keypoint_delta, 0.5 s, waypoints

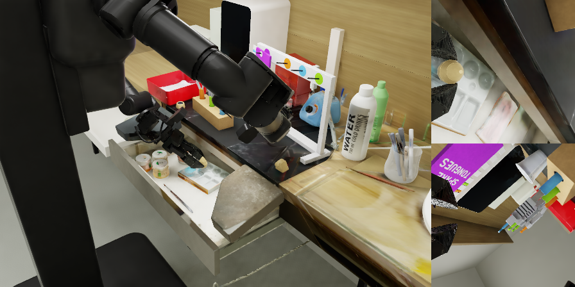R 98 521 1262, -29 -12 95, -70 -64 -30, 22. L -58 861 1268, 75 64 -13, -17 0 -99, 33. Camera 737, -1 52 85, 100 1 0

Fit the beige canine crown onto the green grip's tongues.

R460511498512495502528471503 L463448487504501531493501466
